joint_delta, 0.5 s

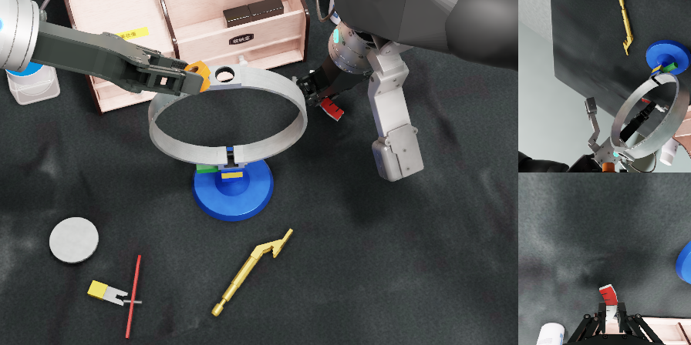R joints 81 18 -108 -50 -54 -49 25, 583 -95 52, 25 12 -96, -26 96 5, 14. L joints -96 41 107 -69 92 -32 60, 489 72 277, -5 -84 -54, 81 28 -51, 26. Camera 95 78 860, 44 -8 -89, -19 -98 0

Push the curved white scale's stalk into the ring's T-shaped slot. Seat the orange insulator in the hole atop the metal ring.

R500500500500500500500486 L455433520540633608558474
